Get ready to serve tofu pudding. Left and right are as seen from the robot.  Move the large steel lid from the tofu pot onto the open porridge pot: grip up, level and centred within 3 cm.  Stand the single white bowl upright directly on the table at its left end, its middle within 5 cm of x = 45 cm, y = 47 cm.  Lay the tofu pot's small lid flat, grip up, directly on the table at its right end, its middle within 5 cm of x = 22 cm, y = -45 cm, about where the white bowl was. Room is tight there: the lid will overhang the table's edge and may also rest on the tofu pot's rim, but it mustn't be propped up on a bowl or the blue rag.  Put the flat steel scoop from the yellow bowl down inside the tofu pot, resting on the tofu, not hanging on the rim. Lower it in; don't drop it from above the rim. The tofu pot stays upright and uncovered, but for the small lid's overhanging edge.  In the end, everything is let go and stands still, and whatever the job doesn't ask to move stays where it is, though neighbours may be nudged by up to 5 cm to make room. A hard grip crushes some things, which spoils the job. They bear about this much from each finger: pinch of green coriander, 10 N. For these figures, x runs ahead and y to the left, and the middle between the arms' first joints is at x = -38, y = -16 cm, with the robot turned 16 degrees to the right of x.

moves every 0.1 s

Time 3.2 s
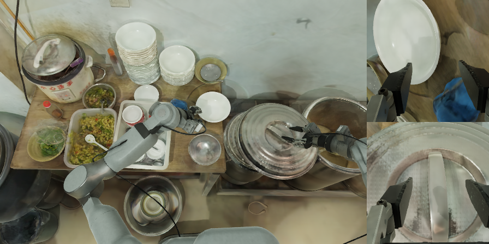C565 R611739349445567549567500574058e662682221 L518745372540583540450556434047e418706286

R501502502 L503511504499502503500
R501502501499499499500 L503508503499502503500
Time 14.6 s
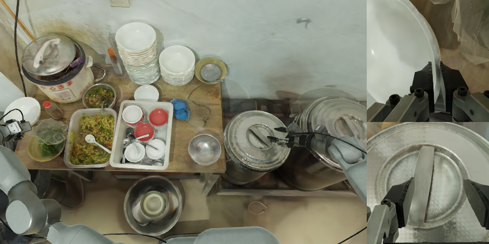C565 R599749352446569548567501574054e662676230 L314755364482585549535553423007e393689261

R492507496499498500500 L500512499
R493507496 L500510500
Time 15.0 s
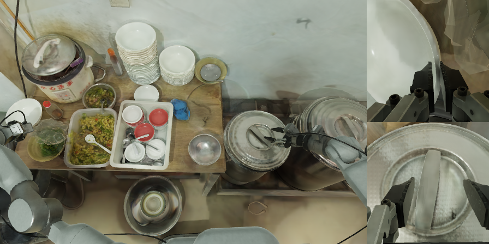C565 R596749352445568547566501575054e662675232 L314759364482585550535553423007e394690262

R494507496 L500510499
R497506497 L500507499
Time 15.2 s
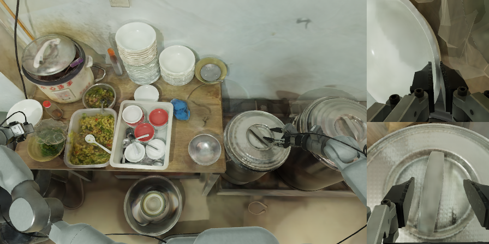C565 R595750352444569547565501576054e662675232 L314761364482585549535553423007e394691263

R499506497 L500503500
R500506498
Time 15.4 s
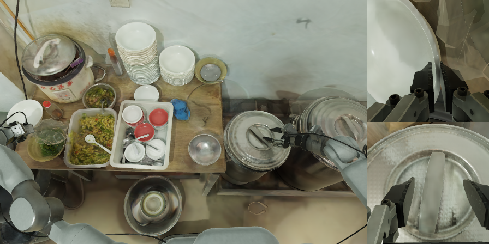C565 R594750352444569547565501576054e662675232 L314761364482585549535552422007e394691263

R501506498 Le499504497
R501505498 Le499504497
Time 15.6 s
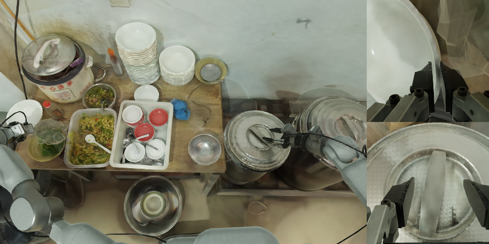C565 R594750351444569547565501576054e662675232 L314761364481585549535552422007e394691263

R501504498 L502502501e499503496
R501503499 L501502499e498502496
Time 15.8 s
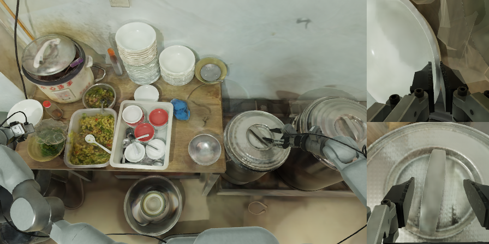C565 R595751351445569546565501576054e662675232 L314761364482585549535553423007e394691263

hold
hold
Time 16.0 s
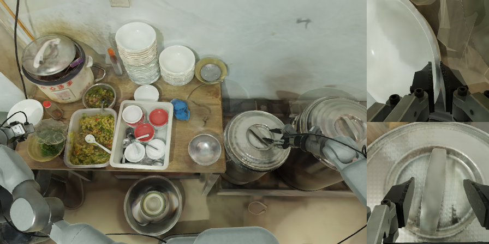C565 R595751351445569546565501576054e662675232 L314761364482585549535553422007e394691263

hold
hold
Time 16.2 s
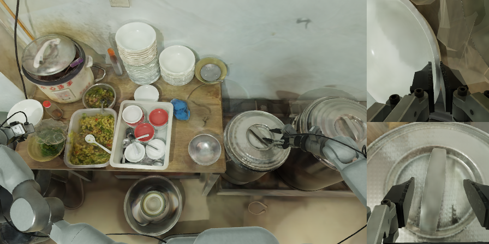C565 R595751351445569546565501576054e662675232 L314761364482585549535553422007e394691263

R496509503500503500494 L500501499500499500528
R492518506500507500494 L500501499500499500528
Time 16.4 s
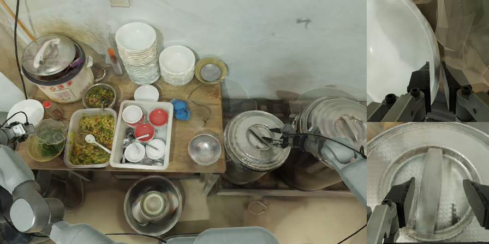C565 R594753353447569549568500573052e662675234 L314762364481585549535552422020e394692262

R488521503499507500489 L503487493500500500522
R489519501499507500492 L507473486500500500506
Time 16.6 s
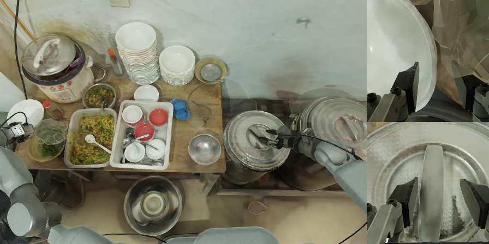C565 R593756354449569551571501570048e662674235 L315760362482586548536552422033e393692260

R491515501500506500494 L507471486
R493511500 L510472488
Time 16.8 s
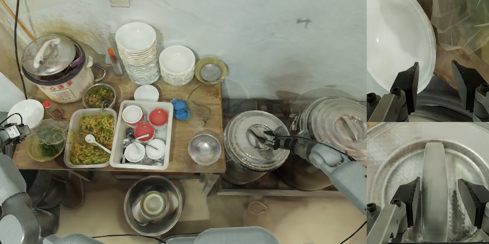C565 R591760354452569554575500566043e662673237 L316753358481585548536552422033e389690250

R494507500 L512471487
R497505501 L508472486
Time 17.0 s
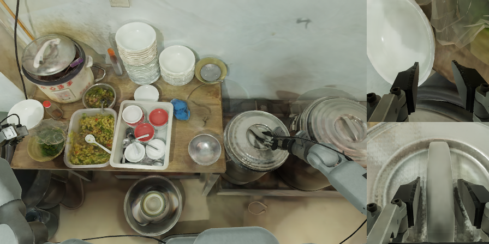C565 R590761354452569554575500566042e662673238 L317748355481585548536552422033e387689245

R499503501499500500460 L508475488
R501501501500500500460 L509477490
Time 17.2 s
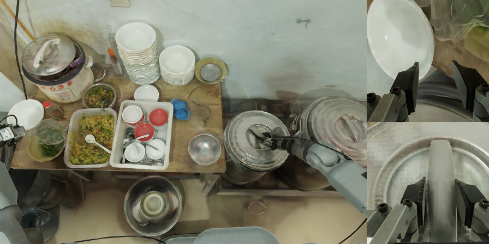C565 R590762354452570553575501566028e661673239 L319742352481585548536552422033e385686240

R501499501500500500470 L507479490
R501499501500500500475 L506484492
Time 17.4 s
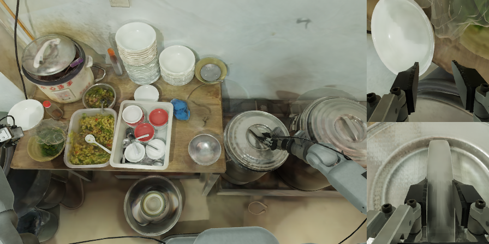C565 R590762354452570553575501566026e661673239 L320738350481585549535552422033e385685237

R501499501500500500475 L504488494
R501495501500500501475 L503494498
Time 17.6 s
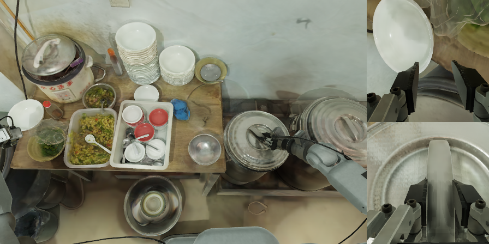C565 R590762354452570553575501567026e661673239 L320737348481585549535552422033e384684235

R501492501 L502498500
R500489501
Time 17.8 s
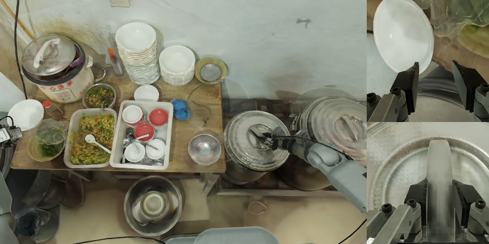C565 R590761354452570553575501566026e662673238 L320736348481585549535552422033e384684235

R499488502
R497488502
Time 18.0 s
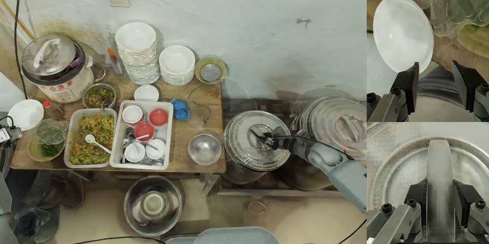C565 R590760354452570552575502566026e662673237 L320736348481585549535552422033e384684235

R498487503
R498489502
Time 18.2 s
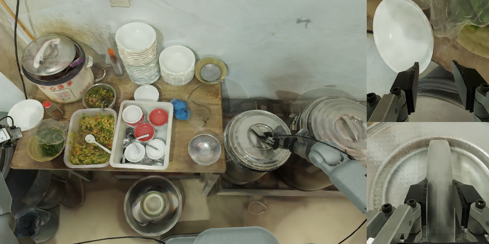C565 R590759354452570552575502566026e662673237 L320736348481585549535552422033e384684235

R498492502
R498494502
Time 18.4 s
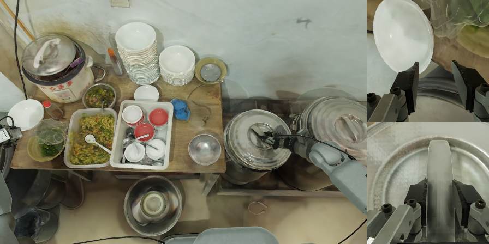C565 R590758354452570552575502566026e662673237 L321736348481585549535552422033e384684235

R498494502
R498494502
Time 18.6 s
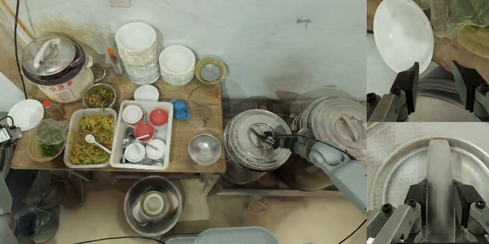C565 R590757354452570553575501566026e662673237 L321736348481585549535552422033e384684235

R498496501
hold
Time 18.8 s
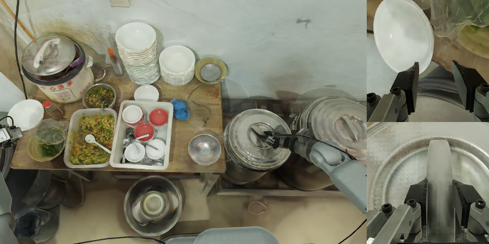C565 R590757354452570553575501566026e662673237 L321736348481585549535552422033e384684234

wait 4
R492500511
R483500521500502500490
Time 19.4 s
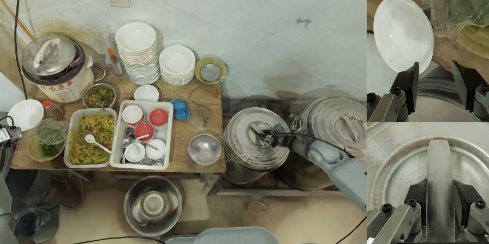C565 R587756357452569554575502566026e661672240 L321736348481585549535552422033e384684234

R479501525
R479503523500501499490
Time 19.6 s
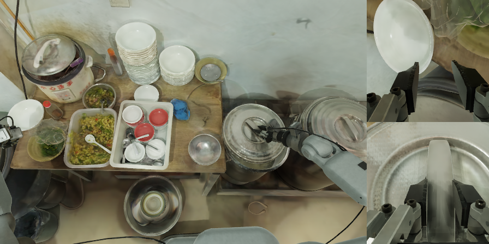C565 R583756362452569554576502565026e659669248 L321736348481585549535552422033e384684234

R480502525500502499490
R480502524
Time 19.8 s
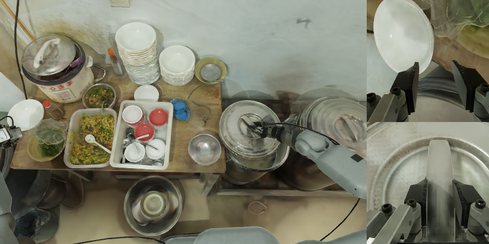C565 R578756367453569555577502564026e657667255 L321736348481585549535552422033e384684234

R480502525500502499490
R480502525
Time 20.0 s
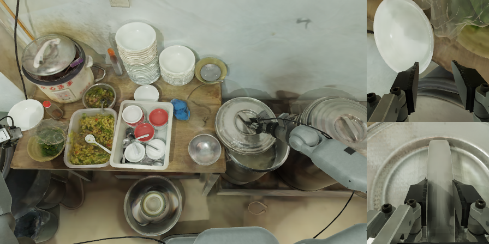C565 R575757371454570555578501563026e655665260 L321736348481585549535552422033e384684234

R478502524500502500490
R478501524
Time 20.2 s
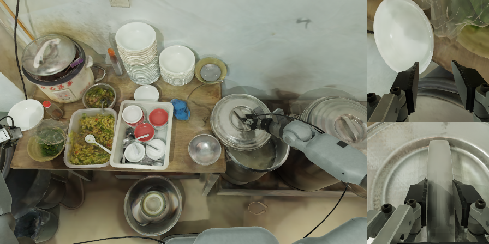C565 R569757377455570556579502562026e651664268 L321736348481585549535552422033e384684234

R477502522500502499490
R476502523501503499490
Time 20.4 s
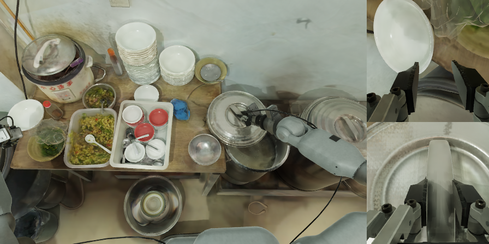C565 R565757381456570557580501560026e647664274 L321736348481585549535552422033e384684234

R475502520
R475502518500502500490
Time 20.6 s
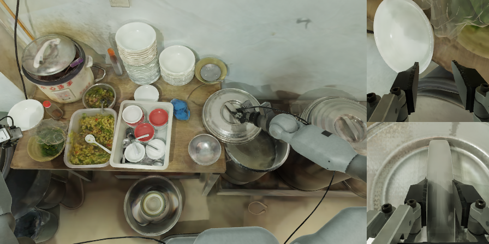C565 R559757385457570557581501559026e644664279 L321736348481585549535552422033e384684234

R486501512
R486501510500502500490
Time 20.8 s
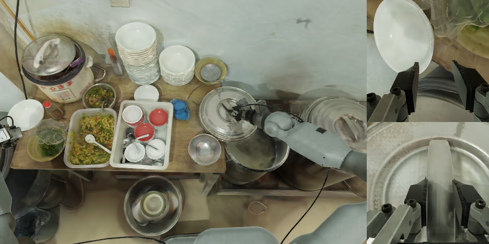C565 R556757387458570558582501558026e641664282 L321736348481585549535552422033e384684234

R486503512
R482501510
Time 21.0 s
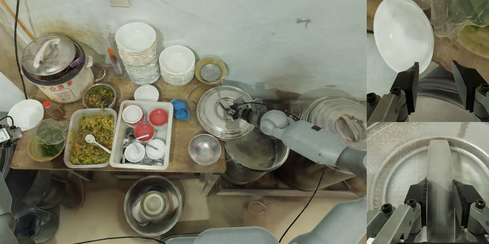C565 R553758389458570558582502557026e639664285 L321736348481585549535552422033e384684234

R490501508501501499490
R496505506
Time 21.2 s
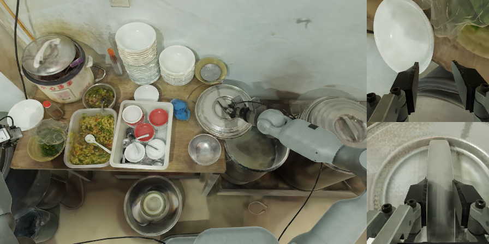C565 R551758390459570559583501557026e638664286 L321736348481585549535552422033e384684234

R495508504
R497509504
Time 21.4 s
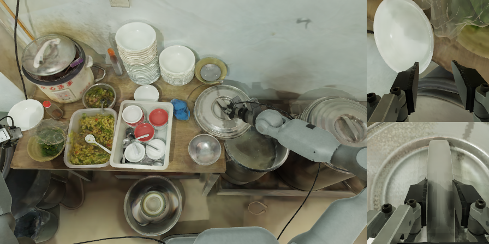C565 R550759391459570559583501556026e636665287 L321736348481585549535552422033e384684234

R497508504
R497507503500501500490
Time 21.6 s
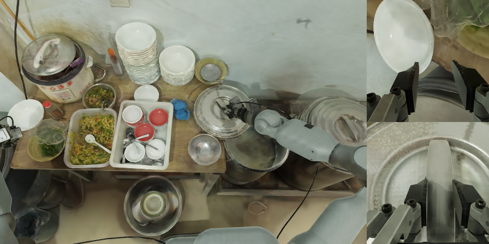C565 R550761391459570559583501556026e636666288 L321736348481585549535552422033e384684234

R497507503
R497507503
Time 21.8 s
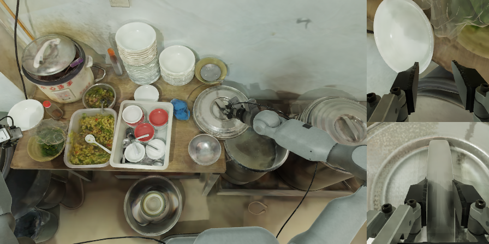C565 R549762392459570559583501556026e635666289 L321736348481585549535552422033e384684234

R499504503
R500502502
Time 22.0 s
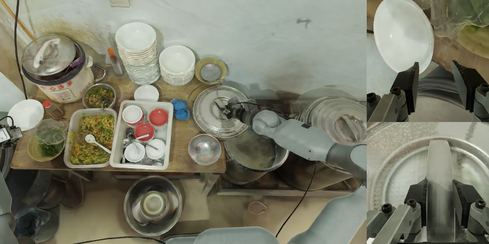C565 R549763392459570559583501556026e635667289 L321736348481585549535552422033e384684234

hold
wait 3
R500500500500500500523
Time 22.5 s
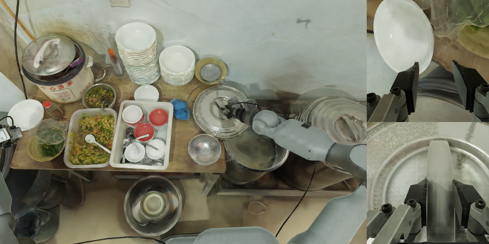C565 R549763392459570559583501556027e634667290 L321736348481585549535552422033e384684234

R500500500500500500523
R500501500500500500520
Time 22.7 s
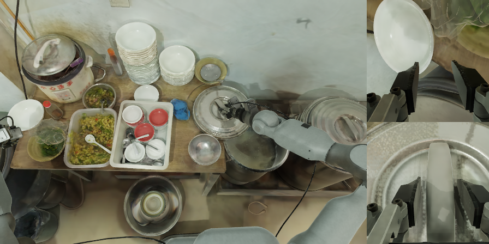C565 R548762393459569560583501556044e634667290 L321736348481585549535552422033e384684234

R501502499500500500506
R501502499
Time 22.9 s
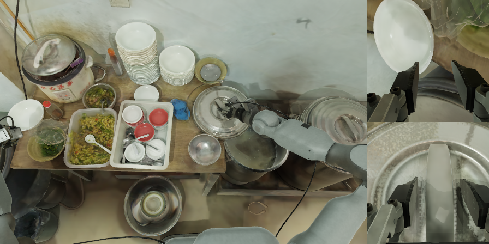C565 R548762393459569560583501556047e634667290 L321736348481585549535552422033e384684234

R501502499
R500502499
R500480500
R500458501
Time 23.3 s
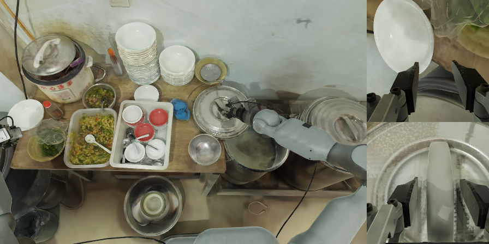C565 R549759392460570559583501556047e635665289 L321736348481585549535552422033e384684234

R498442509500503500500
R497443511499505499500
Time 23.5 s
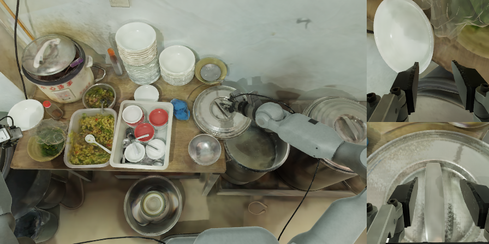C565 R549750393461571559584502554047e636662287 L321736348481585549535552422033e384684234

R496451517496508498500
R496457523494512497500
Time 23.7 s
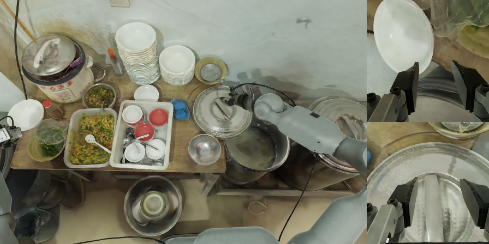C565 R549740397468575558589502546047e632656289 L321736348481585549535552422033e384684234

R498467528495514497495e466471517
R499476528495515497495e461471518
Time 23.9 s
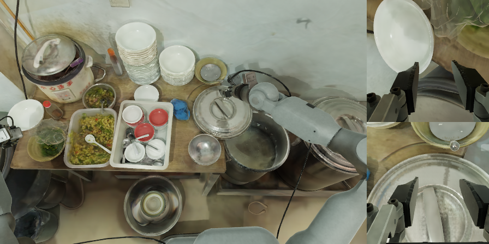C565 R548734400472577557592504540046e627652292 L321736348481585549535552422033e384684234

R504487522496511496494
R503491516498507498500
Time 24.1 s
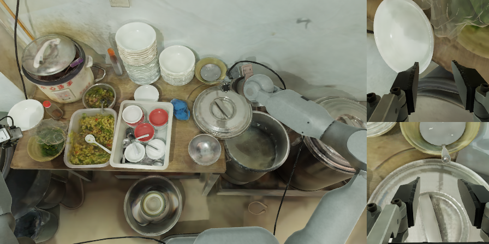C565 R548731405480580556595502530042e620648296 L321736348481585549535552422033e384684234

R503496511498506499500
R500497508498504499500e480485505
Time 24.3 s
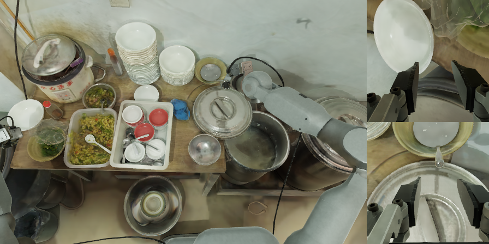C565 R548731406483581555596502527041e617646297 L321736348481585549535552422033e384684234

R499496508498504499500e478482504
R503494510499505498500
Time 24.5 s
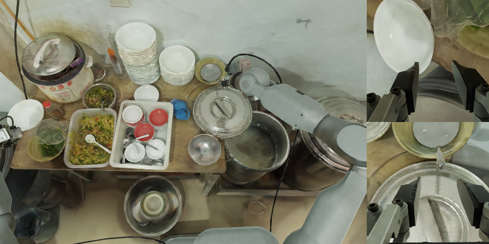C565 R548731407484582555597502525041e614643297 L321736348481585549535552422033e384684234

R503495508499504498500
R501498504
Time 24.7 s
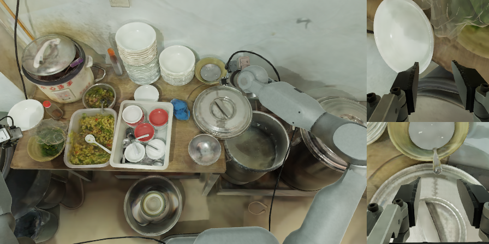C565 R548730409487583554598501522041e611643298 L321736348481585549535552422033e384684234

R501499502
hold
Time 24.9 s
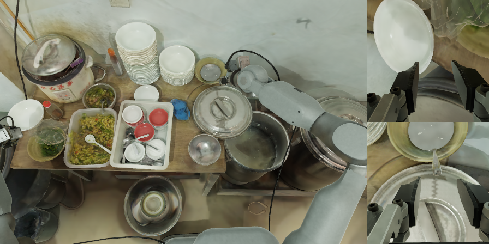C565 R548730409487583554598501521041e611642298 L321736348481585549535552422033e384684234

Re497496499
Re497496499
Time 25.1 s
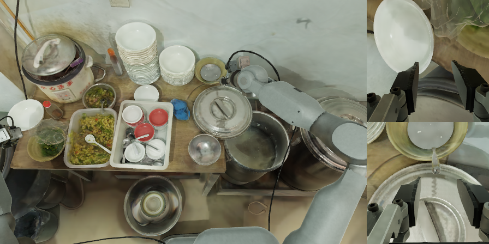C565 R549730409487583554598501521041e610642298 L321736348481585549535552422033e384684234

R500498501
hold
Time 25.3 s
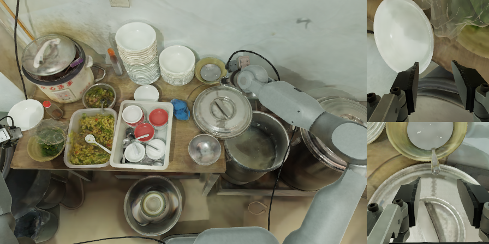C565 R549730409488583554598501521041e610642298 L321736348481585549535552422033e384684234

hold
hold
hold
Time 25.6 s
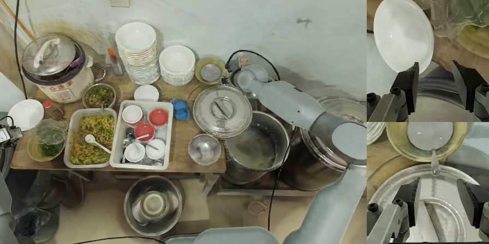C565 R549730409487583554598501521041e610642298 L321736348481585549535552422033e384684234

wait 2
R498510506500500500495
R496520512500500500495
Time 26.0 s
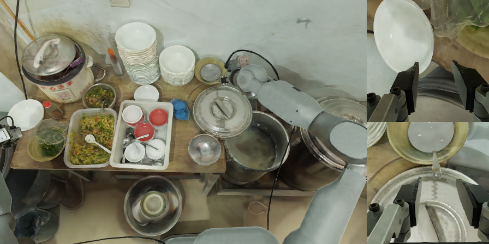C565 R548731411487583555598501522038e609643300 L321736348481585549535552422033e384684234

R497527514499500500493
R499526515499500500495
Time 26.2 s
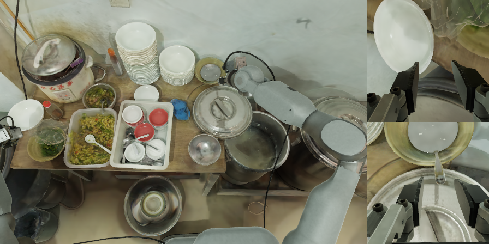C565 R547736413487583554598501522036e607645301 L321736348481585549535552422033e384684234

R499525516500500500492e480509510
R498526516500501499494e479509510
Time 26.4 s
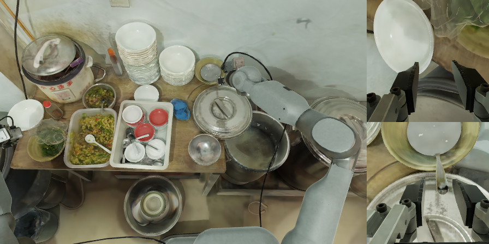C565 R546741417486583554598502522030e602648304 L321736348481585549535552422033e384684234

R502519511
R502512507
